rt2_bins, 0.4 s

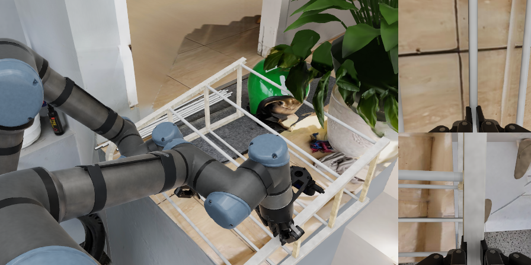R 356 -468 181, 18 -14 -97, -26 -96 9, 17. L 463 -140 31, 30 -13 -94, 91 -25 33, 8. Camera -221 -644 953, 63 47 -62, 59 -80 0

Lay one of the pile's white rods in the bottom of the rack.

0 128 128 128 128 128 128 255 128 130 125 128 128 128 254
